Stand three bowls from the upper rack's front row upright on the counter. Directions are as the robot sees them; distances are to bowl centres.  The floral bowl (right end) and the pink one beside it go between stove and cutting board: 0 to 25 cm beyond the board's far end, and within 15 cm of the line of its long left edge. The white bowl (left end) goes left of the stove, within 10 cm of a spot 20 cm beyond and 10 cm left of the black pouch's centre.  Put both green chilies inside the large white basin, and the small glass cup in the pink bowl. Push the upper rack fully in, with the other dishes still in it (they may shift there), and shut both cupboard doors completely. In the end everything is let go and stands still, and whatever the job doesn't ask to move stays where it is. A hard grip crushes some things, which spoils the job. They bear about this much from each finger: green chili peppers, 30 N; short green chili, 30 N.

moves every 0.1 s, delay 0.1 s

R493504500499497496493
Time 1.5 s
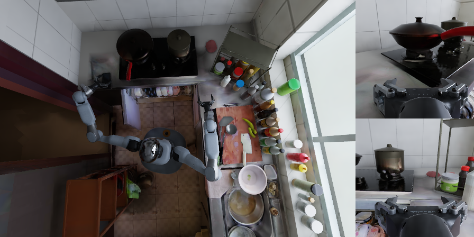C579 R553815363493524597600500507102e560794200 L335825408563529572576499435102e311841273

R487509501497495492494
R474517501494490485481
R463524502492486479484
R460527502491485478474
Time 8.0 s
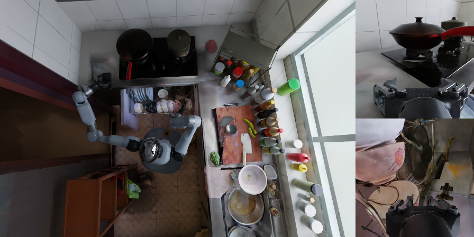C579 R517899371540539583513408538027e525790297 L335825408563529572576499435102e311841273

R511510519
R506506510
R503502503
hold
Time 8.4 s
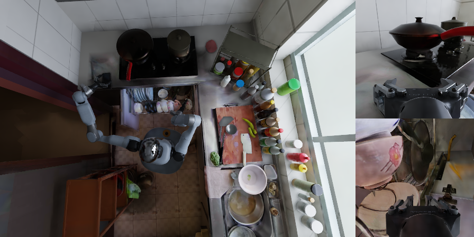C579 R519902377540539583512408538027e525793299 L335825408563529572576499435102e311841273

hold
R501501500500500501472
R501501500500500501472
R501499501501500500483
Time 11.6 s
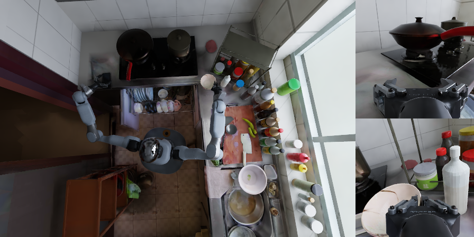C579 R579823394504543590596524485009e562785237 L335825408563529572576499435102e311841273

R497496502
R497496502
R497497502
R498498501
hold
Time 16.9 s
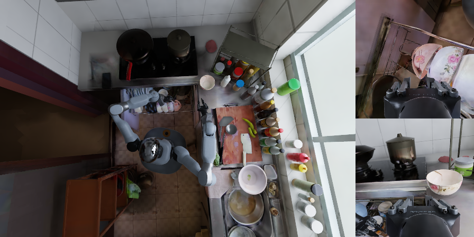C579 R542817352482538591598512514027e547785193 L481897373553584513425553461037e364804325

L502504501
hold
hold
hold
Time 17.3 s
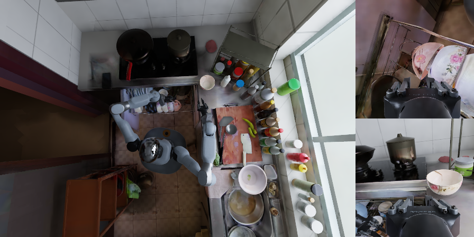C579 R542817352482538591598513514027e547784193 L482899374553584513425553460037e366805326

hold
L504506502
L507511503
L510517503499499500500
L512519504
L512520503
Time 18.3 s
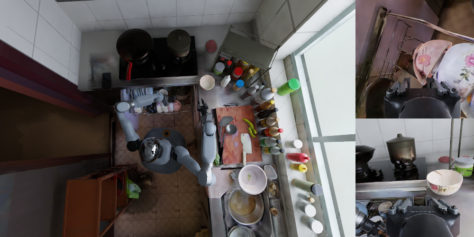C579 R542817352482538591598513514027e547784193 L490910377553584513426554460037e373810331

L500505498
L499503498
L499503497
L499503497
L499503497
L499503497
L499503498
L499502498
L499502498
L499502498
L499502498
L500502498
L500502498
L499502498
L499502498
L500502498
L500502498
L500502498500500500464
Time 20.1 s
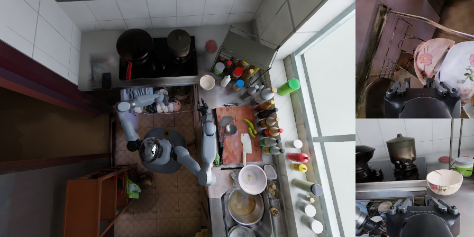C579 R542817352482538591598513514027e547784193 L491911378553583514426554459036e375811332

L500502498500500500464
L501499500500500500476
L500497502500500500489
L505491503500500500489
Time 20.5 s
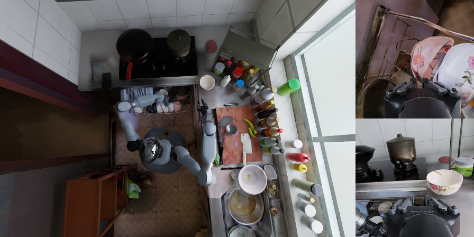C579 R542817352482538591598513514027e547784193 L491912376553584513426553459012e375811332

L510484504501500500489
L519473505
L526464506
L526451502505503498494
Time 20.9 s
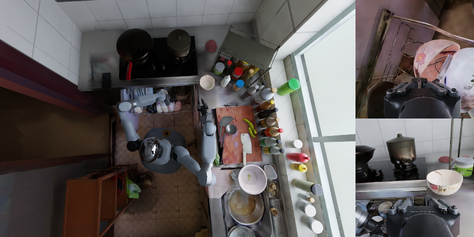C579 R542817352482538591598513514027e547784193 L495907376552585512425552459007e378808332

L524442497509507498494
L517435488516514499500
L512432482520519499500
L508441482521521499500
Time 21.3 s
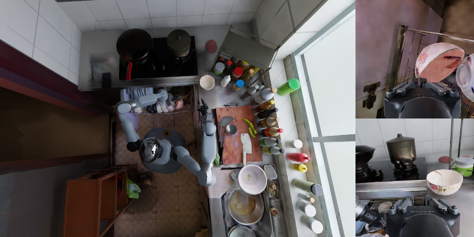C579 R542817352482538591598513514027e547784193 L502885372554583517420556480005e380800327

L507452487522521499496
L506461488522521499496
L506462489521522499496
L506464490521522499496
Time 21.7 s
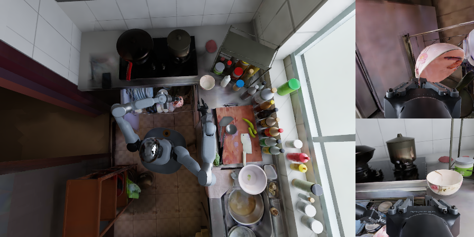C579 R542817352482538591598513514027e547784193 L504868367559577524420555524005e374791320

L506463491521521499496
L506463489521521499496
L506462489521521499496
L507464488521521499496
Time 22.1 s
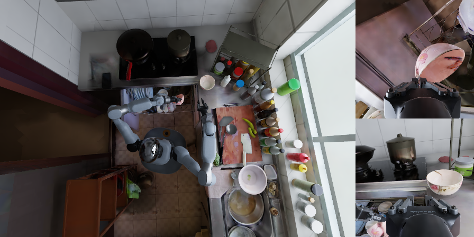C579 R542817352482538591598513514027e547784193 L505855363567569527433539564005e369789316

L508465488521521499496
L510469488520521499496e495495493
L513473489521522499496e499493493
L514478491521521500496
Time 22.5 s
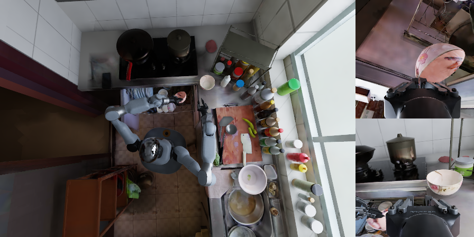C579 R542817352482538591598513514027e547784193 L508844358575562525459514590005e366788314

L515481492520520500496
L516480491521521499496
L516480490521522499496
L516481490520522499496e510491496
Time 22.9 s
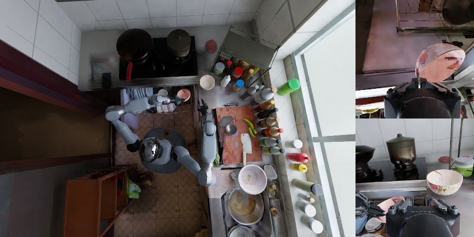C579 R542817352482538591598513514027e547784193 L514838355581556519489483598005e367787314

L516481491520521499496e513489495
L514482493521520500497
L515481493520520500497
L512484495515515500497
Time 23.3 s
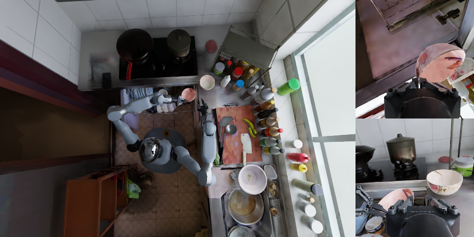C579 R542817352482538591598513514027e547784193 L520833350585553508520455587004e372785313

L508486498511509499497
L504490499506505499497
L502494499
L501495500
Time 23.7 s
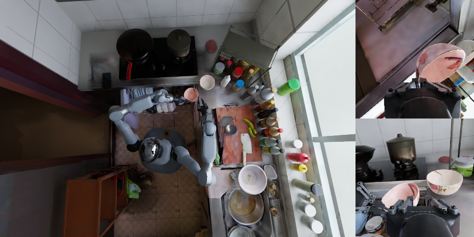C579 R542817352482538591598513514027e547784193 L522830349585552505530444577004e375784313

L501495499
L501496499
L501496499
L501497499
hold
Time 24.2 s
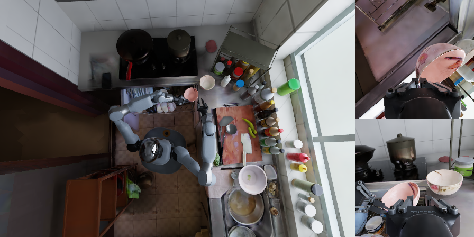C579 R542817352482538591598513514027e547784193 L523829349585552505530444577004e375784313

hold
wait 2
R498503507499501499500
R497507513
R495512523497501499500
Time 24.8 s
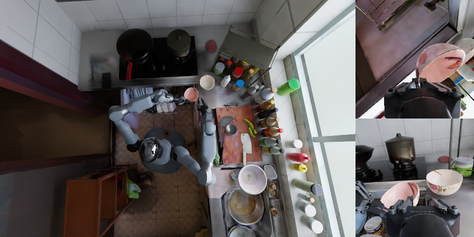C579 R542817354483538591598512513027e547783196 L523829349585552505530444577004e375784313

R494516530496501499500
R493516531497500498500
R494516528
R496512523
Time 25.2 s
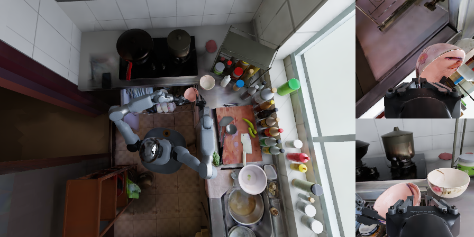C579 R540822365485542590599511512027e548778207 L523829349585552505530444577004e375784313

R497510518
R498505510500500500472
R499503504500500500472
R500500501500500500483
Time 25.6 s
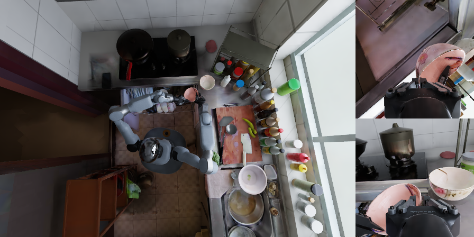C579 R538826371484542589599511512014e549776214 L523829349585552505530444577004e375784313

R502500500500500500489
R502500500500500500489
R502500500500501500489
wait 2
L499501500499500500527
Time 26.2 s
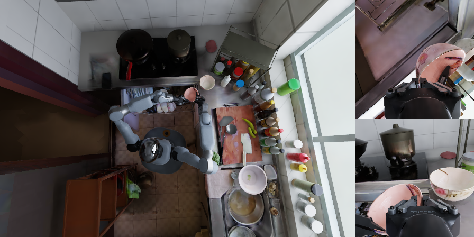C579 R538825371484542589599511512011e549776214 L523828349586552505530444577004e375784313

L500501500499500500527
L492496500500500500521
R497499500 L483491500500500500507
R507497498500500502490 L469486500
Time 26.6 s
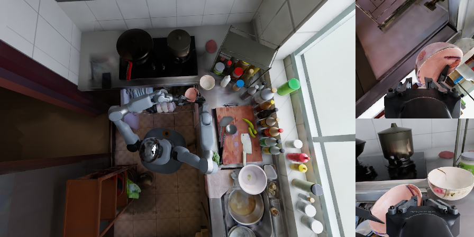C579 R539826371486542589599511511011e549776214 L521827349586551504530444577029e372784312

R517495495500500503490 L460485499
R542489490500503507490 L455488500
R557485485499504510490 L454492499e465502478
R568481484500506510490 L463496499e473501481
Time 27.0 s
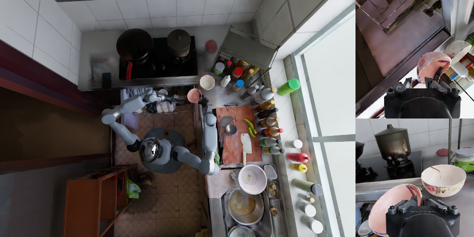C579 R548825367483543588598518510011e552779212 L505820348586551504530444577030e360785306

R570481483500506510490 L472497500
R570489487500506511490 L486501500
R571496493500506511490e507502512 L495502501
R553504497500504508490e501494517 L500504499
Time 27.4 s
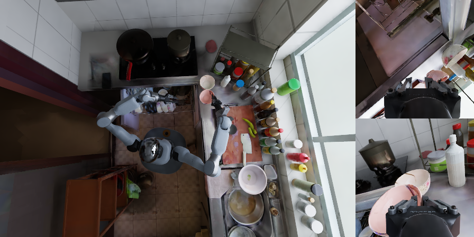C579 R574820362482542589594533504011e557785209 L495818348586551504529444577030e352785301

R538508500499504504490 L500503500
R517504501 L500502500
R506500501
hold
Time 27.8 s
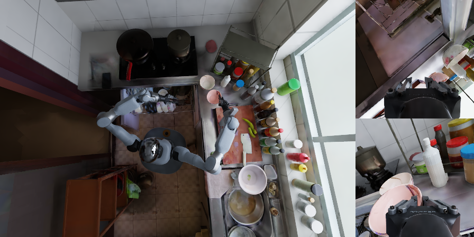C579 R587822361483541589592538500011e558784213 L495819348586551504530444577030e352785301

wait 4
R499506500
R499512501500499499490
R498522501e497495506
R497527501499499499490e497494507
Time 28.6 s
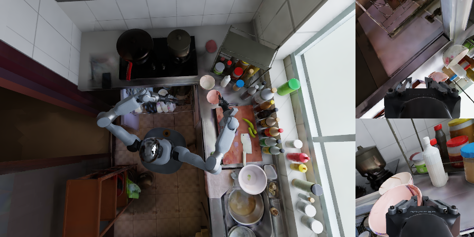C579 R587824362482540590592538501011e558785214 L495819348586551504530444577030e352785301

R498526499
R499517499
R500508500500500499518
R500505500500500499518
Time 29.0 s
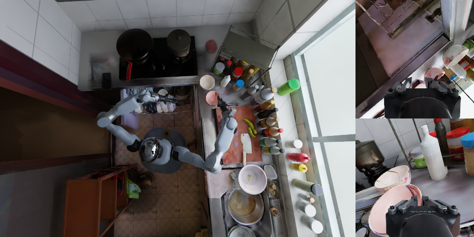C579 R586831362482541589593537501011e558784215 L495819348586551504530444577030e352785301

R499504499499500500515e495494503
R499504499499500500505e495494503
R500505499
R500505499
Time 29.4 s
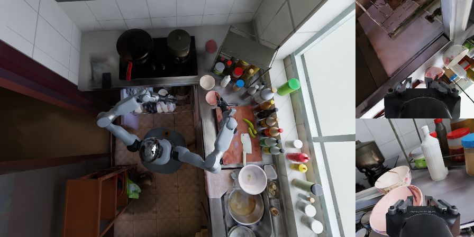C579 R586831362482541590593537502027e557783216 L495819348586551504530444577030e352785301

R500503499
hold
hold
hold
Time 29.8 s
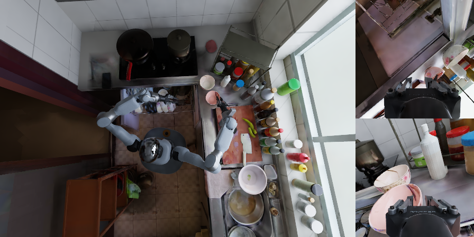C579 R586832362482541589593537501027e557783216 L495819348586551504530444577030e352785301

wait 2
R501492493 L491503501498495501500
R503485487 L482506502495490501500
R506472477500500496500 L466509502491483500500
R509464469499500492500 L455513503487477501500
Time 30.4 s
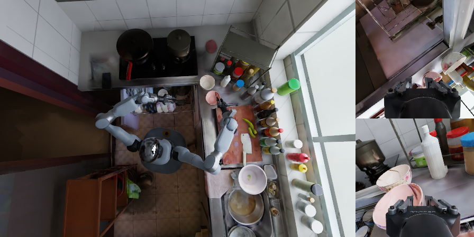C579 R586830358482543589593537502027e554781214 L490821349584553511521449583030e348787298

R512464467498498482500e466478485 L451515501486474501500
R513471469497496474500e462476490 L452515501487474501500
R513477470495496471500 L453516500487475502500e478501461
R512478470495496470500 L453515501486474502500e486495458
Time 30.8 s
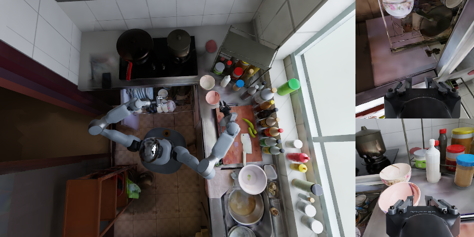C579 R590818346491551586599509505027e543774208 L470827351575558531487467594030e335791285

R510478471496495470500 L451514503487473502500
R509479471496495472500 L451514503487474501500
R507484477497497479500 L452516502487474501500e511473440
R504487484498498486500 L449518504487473502500e526463432
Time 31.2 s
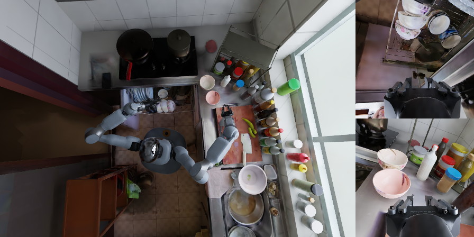C579 R595810334508557582594468513027e531769202 L451834352559568544451487586030e332788268

R501494492499499493500 L444522503487472503508
R500497498 L443525502487472502508
L445530498486472502514e544473452
L445534496486472502510e551473460
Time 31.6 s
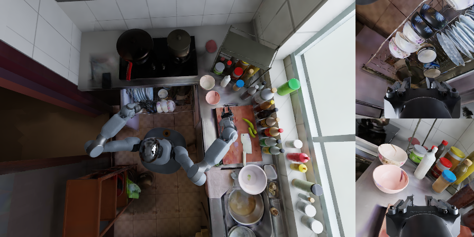C579 R595808332512557581590460515027e527769200 L430843352539579548421501562038e345775245

L444537495487472502518
L445540493486472502514
L446542490486473502522
L447543489485473502516
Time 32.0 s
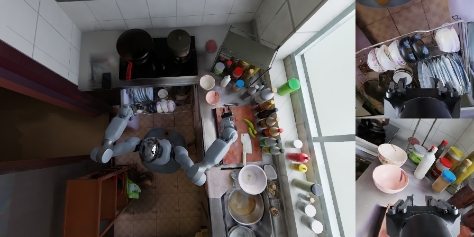C579 R595808332512557581590460515027e527769200 L405861348516590541402508520061e364765237

L450548492487475501520
L453551496488478502513e496495537
L465557501491486501510e472504547
L479560509496493499500
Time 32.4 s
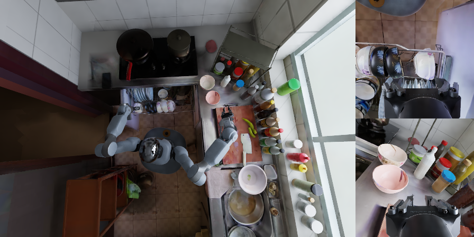C579 R595808332512557581590459515027e527769200 L388878347503595531401506490080e370762245

L488547506497497499500
L494533502
L498515504
L500505501
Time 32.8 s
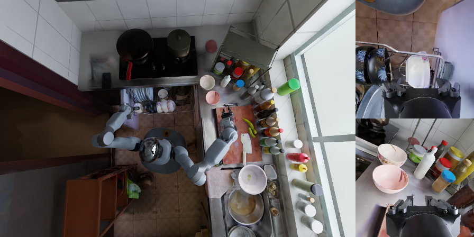C579 R595808332512557581590459515027e527769200 L383895349502596528401507486083e363764260

hold
L501499502
L501499502
L501499502
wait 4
L501507502
L502514505500499501500
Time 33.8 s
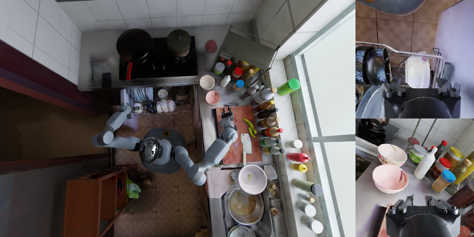C579 R595808332512557581590459515027e527769200 L383895350503596528401507486083e362765262

L502521505
L502525506
L501526506
L501525505
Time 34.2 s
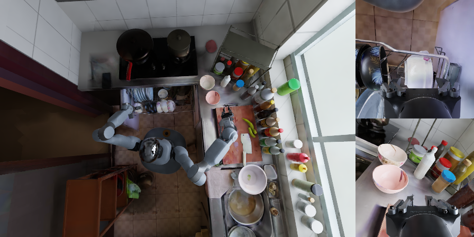C579 R595808332512557581590459515027e527769200 L383904353502596528401506485083e362766271

L501522504
L501518503
L501510502
L500503501
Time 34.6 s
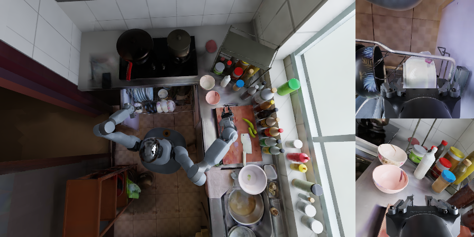C579 R595808332512557581590459515027e527769200 L383912355502596528401506485083e361769279

hold
hold
hold
hold
L500500499500499500460
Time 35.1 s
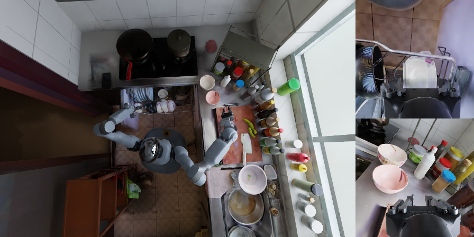C579 R595808332512557581590459515027e527769200 L383912355502596528401506485083e361769280

L500501499500499500460
L500500500500500501460
L499500499500500501460
L498501499500500501460
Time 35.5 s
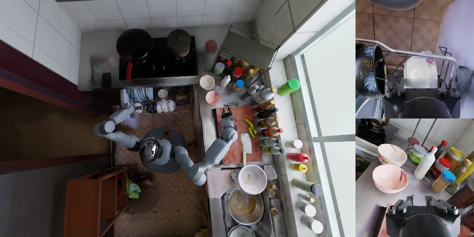C579 R595808332512557581590459515027e527769200 L384912355502596528401507484071e361769280

L498501499500500501460
L500490500
L501480500501502502490
L503461502503505503490
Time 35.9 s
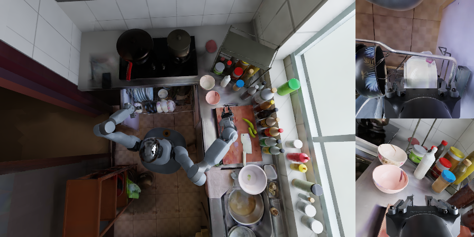C579 R595808332512557581590459515027e527769200 L384908355501596528401505486068e362768275

L504447503505508504460
L505446502510516507460
L504451497513522510460e485501441
L506459490513525511460e479508441
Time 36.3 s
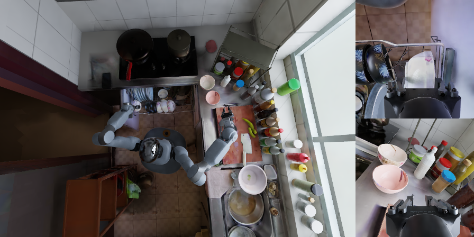C579 R595808332512557581590459515027e527769200 L385891355498593536400496503064e362765260

L507462491514525510460
L506463491514525510490
L504462491514525511490
L501452495514521514490e502516443
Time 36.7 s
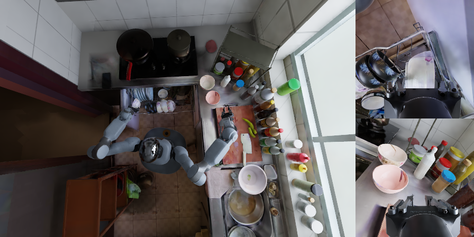C579 R595808332512557581590459515027e527769200 L386875351499584554411475538064e354771237

L499443500515518517490e518510445
L491434508517514520490
L491431511516512520490
L482431518514509520490e527500474
